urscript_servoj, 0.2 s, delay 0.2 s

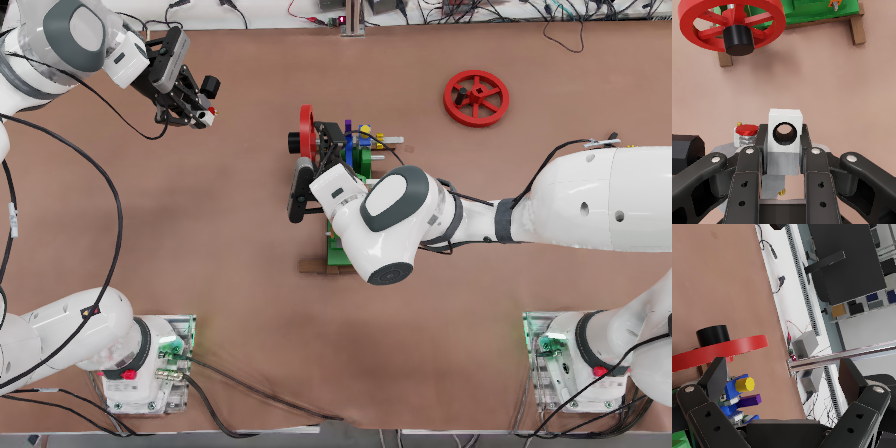R joints 56 10 13 -117 -101 136 59, 375 90 330, 86 36 -36, 46 -26 85, 88. L joints 24 -14 -32 -128 -35 109 107, 447 332 318, -11 -41 -91, -98 18 4, 25. Camera -47 30 1042, 33 2 -94, -1 -100 -3
servoj([0.9850, 0.1831, 0.2245, -2.0496, -1.7686, 2.3656, 1.0302]) # right
rq_move(0) # right
servoj([0.4266, -0.2402, -0.5644, -2.2357, -0.6163, 1.9042, 1.8589]) # left
rq_move(181) # left

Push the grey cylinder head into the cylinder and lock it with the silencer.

servoj([0.3314, -0.1660, -0.5641, -2.1409, -0.6913, 1.8501, 2.1651]) # left
rq_move(255) # left
